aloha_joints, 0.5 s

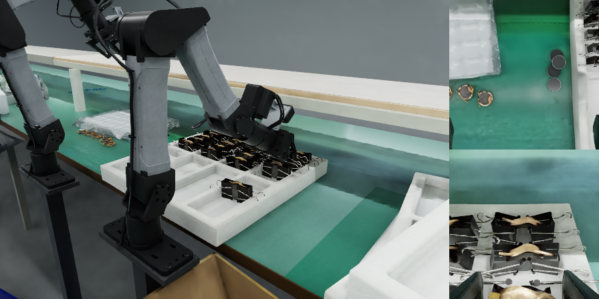R joints -5 94 35 31 -4 -2, 428 -255 102, 88 0 -47, 0 -100 0, 56. L joints 13 76 99 -84 7 10, 273 270 323, 49 -2 -87, 0 -100 2, 98. Camera -288 -689 400, 70 63 -35, 67 -74 0
[0.218, 1.330, 1.722, -1.467, 0.126, 0.181, 1.00, -0.090, 1.633, 0.610, 0.538, -0.078, -0.040, 0.57]

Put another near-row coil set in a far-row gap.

[0.218, 1.330, 1.722, -1.467, 0.126, 0.181, 1.00, -0.072, 1.668, 0.663, 0.429, -0.030, -0.044, 0.46]
